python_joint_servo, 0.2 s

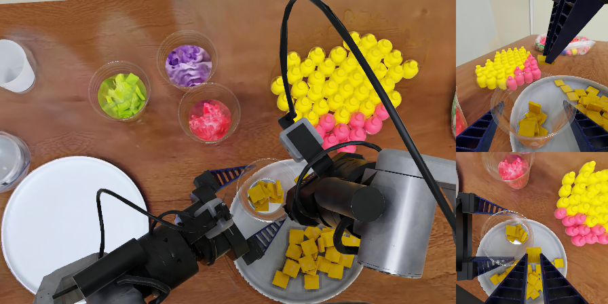R joints -37 -54 46 -138 -46 87 -46, 289 -118 125, 30 24 -92, 54 -84 -4, 20. L joints -18 40 -67 -98 56 -13 121, 284 -64 71, 48 -86 -20, -87 -48 0, 88. Camera 174 5 1003, 19 -1 -98, -8 -100 0
right.servo_j([-0.647, -0.941, 0.796, -2.402, -0.794, 1.516, -0.805])
right.gripper.move(0.020)
left.servo_j([-0.310, 0.693, -1.174, -1.712, 0.972, -0.230, 2.104])
left.gripper.move(0.088)

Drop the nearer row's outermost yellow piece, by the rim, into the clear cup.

right.servo_j([-0.696, -0.828, 0.859, -2.375, -0.726, 1.571, -0.760])
right.gripper.move(0.009)
left.gripper.move(0.081)
